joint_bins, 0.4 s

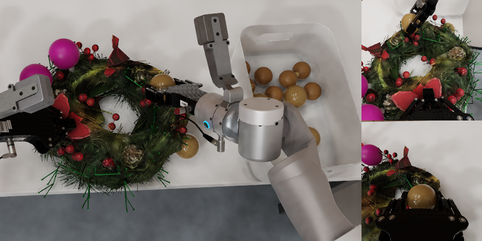R joints 56 27 -58 -59 74 38 -4, 654 -128 97, 59 39 -71, 32 -92 -24, 48. L joints -53 16 45 -39 -14 4 -60, 583 34 91, 22 -79 -57, -97 -25 -3, 1. Camera 294 -4 855, 36 -18 -92, -7 -98 17

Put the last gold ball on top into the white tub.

129 128 128 128 127 128 128 16 128 128 128 129 127 127 127 10
